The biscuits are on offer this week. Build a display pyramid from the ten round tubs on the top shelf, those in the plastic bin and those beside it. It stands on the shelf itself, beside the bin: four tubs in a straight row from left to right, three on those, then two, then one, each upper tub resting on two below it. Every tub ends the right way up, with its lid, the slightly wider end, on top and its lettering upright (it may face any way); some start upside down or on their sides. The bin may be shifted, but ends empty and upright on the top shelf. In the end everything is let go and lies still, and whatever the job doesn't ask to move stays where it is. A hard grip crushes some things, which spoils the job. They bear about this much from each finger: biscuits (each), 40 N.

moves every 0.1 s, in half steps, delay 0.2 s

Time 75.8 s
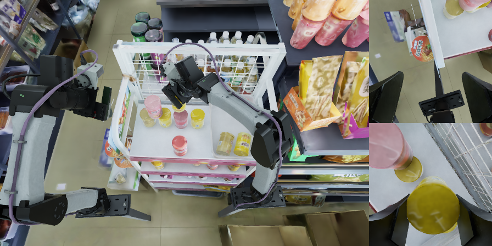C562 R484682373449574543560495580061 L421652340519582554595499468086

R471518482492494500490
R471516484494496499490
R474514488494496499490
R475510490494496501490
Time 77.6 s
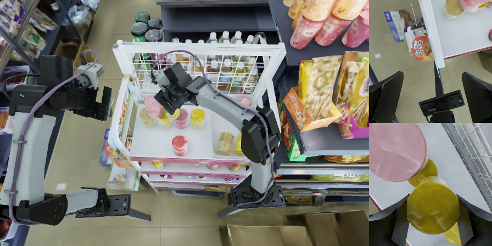C562 R477690369449578536556499583061 L421652340519582554595499468086

hold
hold
hold
hold
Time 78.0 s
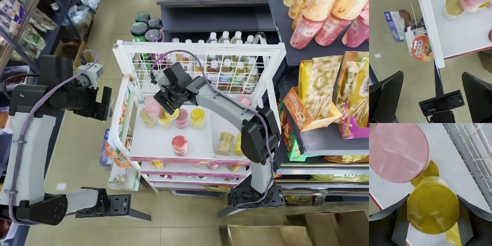C562 R476689369448578535556499583061 L421652340519582554595499468086

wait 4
R502500500500500500527
R502500500500500500527
R502500500500500500520
hold
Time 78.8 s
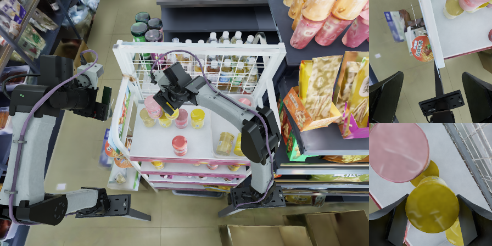C562 R477689369448578535556499583077 L421652340519582554595499468086

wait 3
R509472494498504500500
R516444488496508501500
R532412478490520500500
R546390468485532499500
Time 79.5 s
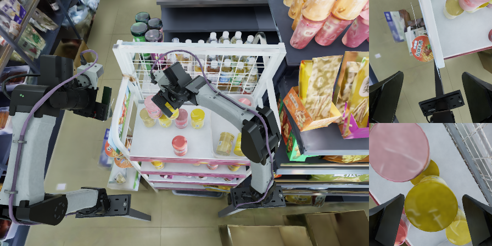C562 R477688369449578535556500583087 L421652340519582554595499468086

R564394458481544498493
R579404452478550495493
R591432453475554492488
R597454458475556490492
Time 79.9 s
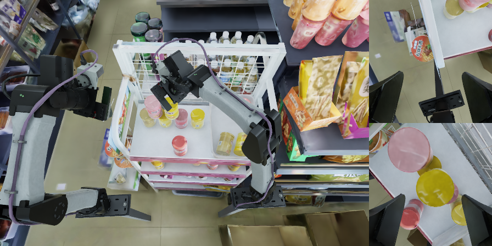C562 R479674366451580535566507575083 L421652340519582554595499468086

R604484462474558488495
R609500467474558486500
R613518474476558485500
R615536474476556485500
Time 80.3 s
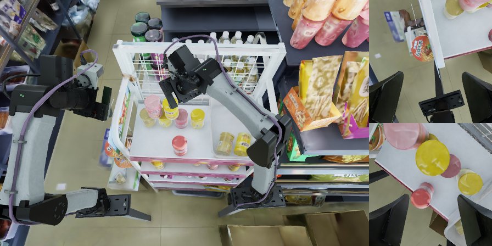C562 R488668359461585535581514557073 L421652340519582554595499468086

R591536478482544486500
R585536479485542487500
R583538477486542487500
R581534478488538486500
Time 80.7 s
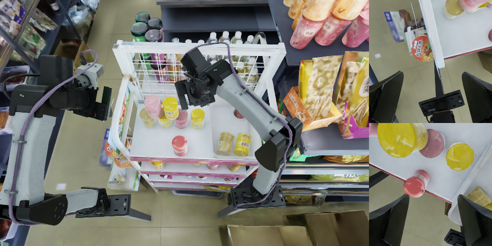C562 R501673356473591531592515535073 L421652340519582554595499468086

R584536479488538486500
R584540475488540486500
R581538476488536486500
R581540476488538486500
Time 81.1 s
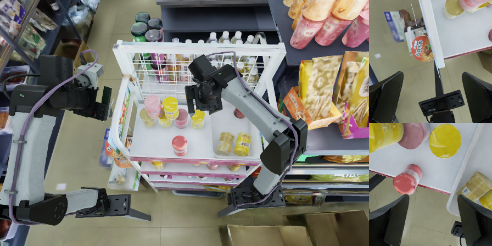C562 R510680352482595526597514519073 L421652340519582554595499468086

R580542474488538486500
R578540473488536486500
R578542475490536484500
R575540477490534484500
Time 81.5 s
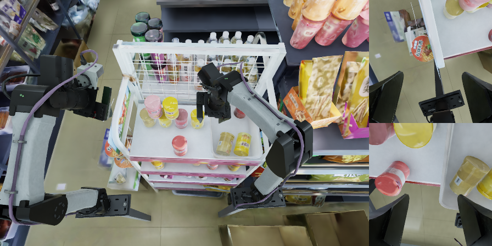C562 R520688347490598519600510501073 L421652340519582554595499468086

R575540477490532484500
R556526486495524487500
R550520488497522488500
R546518487499518488500
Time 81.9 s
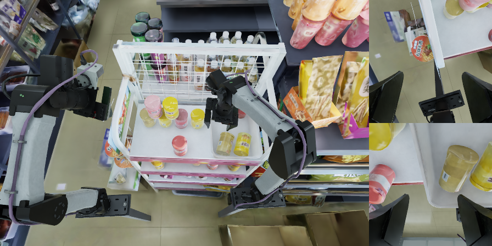C562 R528695344498599511599504486073 L421652340519582554595499468086

R550520486497518488500
R546518487497516488500
R543514489499516488500
R538512488499514488500
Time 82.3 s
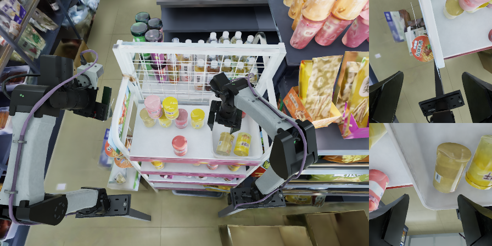C562 R532698342501600508598501479073 L421652340519582554595499468086

R538512488499512488500
R540514488500512490500
R542514488497512488500
R536510489500510490500
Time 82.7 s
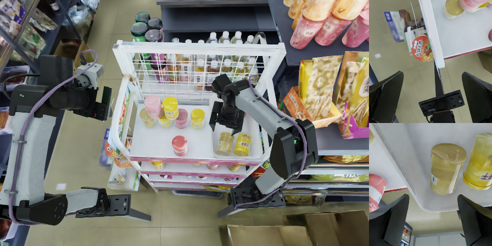C562 R534700342502600506597500474073 L421652340519582554595499468086

R531504490501508489500
R526504489501506489500
R526502489501504489500
R526502489502504491500
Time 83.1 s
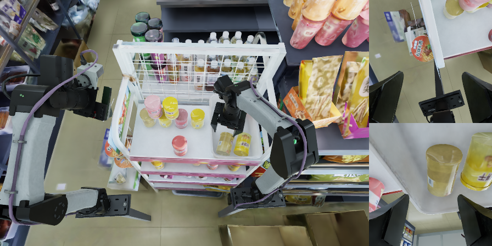C562 R536701342503600505596499471073 L421652340519582554595499468086

R526502489500504492500
R523500492501504494500
R516498496501502494500
R509500496
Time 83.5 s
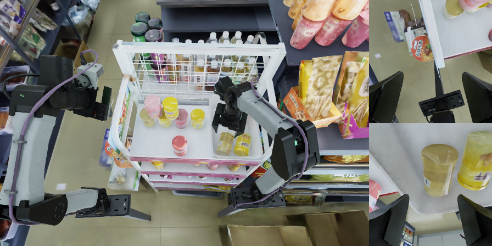C562 R537701341505600506595497470073 L421652340519582554595499468086

R505500495
R502500493
R501500494
R501500494
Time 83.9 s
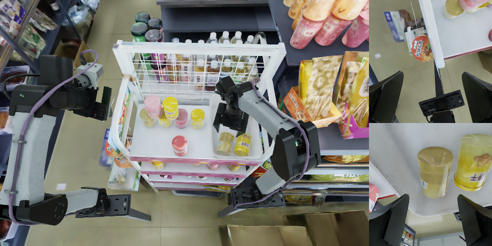C562 R539701341507599507595495470073 L421652340519582554595499468086

R501500494
R501500494
R501500494
R501500496
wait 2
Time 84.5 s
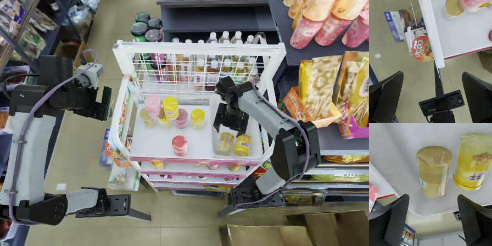C562 R539701341508600506595495470073 L421652340519582554595499468086

hold
hold
R496526509503500503500
R492554516507500504500
R492572518507500504500
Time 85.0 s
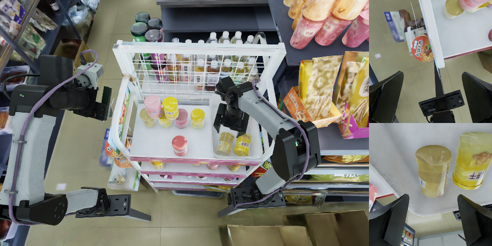C562 R539701340508600505595494470073 L421652340519582554595499468086

R488570528510500506500
R486552534512500507500
R487548532510500506500
R490548527505500505500
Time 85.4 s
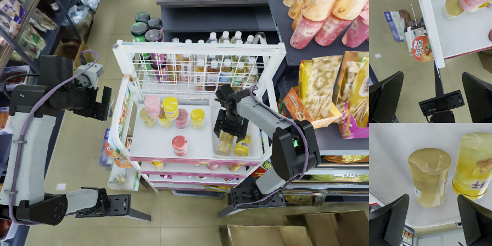C562 R540710338508600505595493470073 L421652340519582554595499468086

R493548522
R494544518
R494538518
R494534518
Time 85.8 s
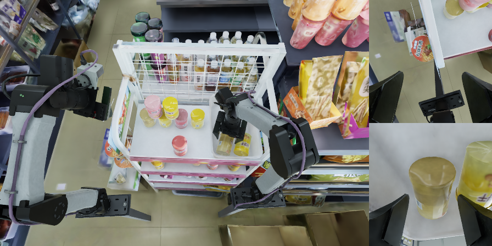C562 R540715339508600506595494469073 L421652340519582554595499468086

R494530518
R495532514500500502500
R497532511498500500500
R496530509
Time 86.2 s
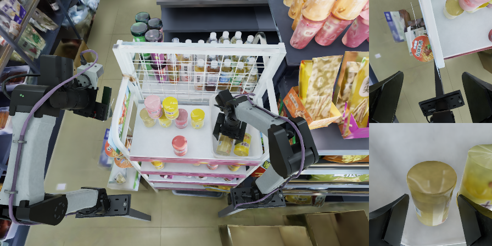C562 R540717339508600506595495469073 L421652340519582554595499468086

R497526511
R495520512
R495518514
R495518514
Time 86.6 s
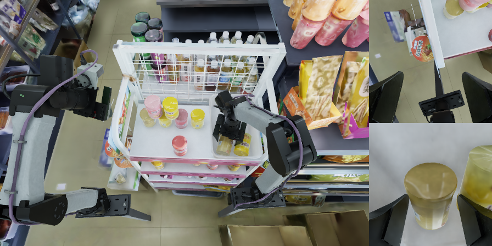C562 R540719338508600505595494469073 L421652340519582554595499468086

R495518514
R497516511
R498508507
R499504504
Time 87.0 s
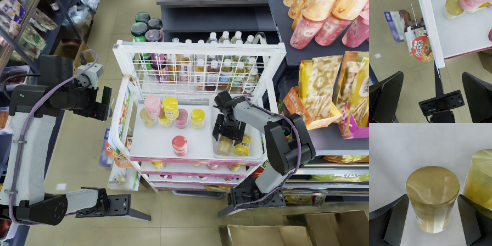C562 R540721339508600505595494469073 L421652340519582554595499468086

hold
hold
hold
hold
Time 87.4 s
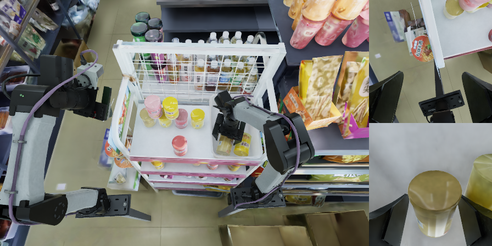C562 R540721341508600506595495469073 L421652340519582554595499468086

hold
R500500498498498500493
R500500498498498500493
R500500498498498500486
R500498498500500500486
R500498498500500500486
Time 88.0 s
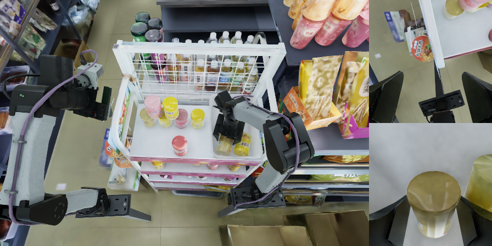C562 R540722340508600506595494469065 L421652340519582554595499468086

R500498498500500500486
R500498498500500500493
R500498498500500500493
R499472504511498503493
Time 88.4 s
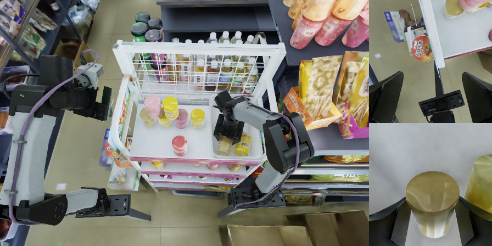C562 R540722340508600506595494469062 L421652340519582554595499468086

R499446511522498505490
R498428519537496509490
R499416529548494511490
R502420534554494511490
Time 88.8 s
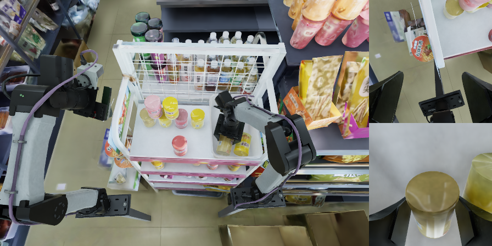C562 R540719341506599509595497469062 L421652340519582554595499468086

R502428543556494509490
R502432551560494508490
R500430558564494509490
R499426562566494510490
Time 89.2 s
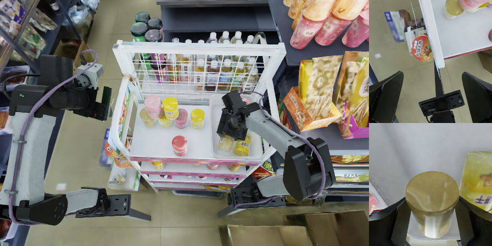C562 R540709342499596529596510473062 L421652340519582554595499468086

R498422566568494510490
R497416571571494511490
R496414575571496511490
R496408577573496513490
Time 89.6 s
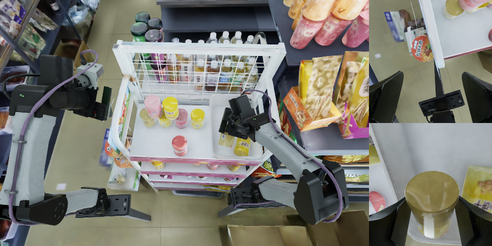C562 R540703345492586551596520481062 L421652340519582554595499468086

R493402580575496512490
R491396580576494514490
R485390582578494516490
R480384585579492518490
